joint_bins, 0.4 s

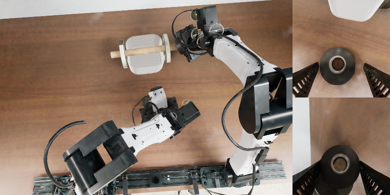R joints 9 118 87 -28 -13 73, 502 -136 92, 47 30 -83, -74 -39 -56, 76. L joints -60 112 62 -28 -41 -72, 279 -11 33, 64 19 -75, 29 -96 0, 92. Camera 60 30 791, 31 -1 -95, -7 -100 -1

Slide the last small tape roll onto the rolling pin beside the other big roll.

125 128 124 135 117 133 97 128 128 128 128 128 127 252
